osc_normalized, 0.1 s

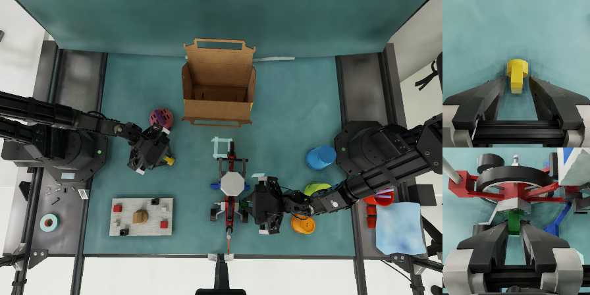R -165 -79 52, 1 67 -75, 100 -2 -1, 11. L -20 181 24, -22 -43 -88, -87 49 -2, 28. Camera -152 -1 784, 21 0 -98, 0 -100 0

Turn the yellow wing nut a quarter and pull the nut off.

[0.000, 0.000, 0.000, 0.000, 0.000, 0.000, 1.00, 0.011, 0.020, 0.040, 0.000, 0.000, 0.000, 0.15]
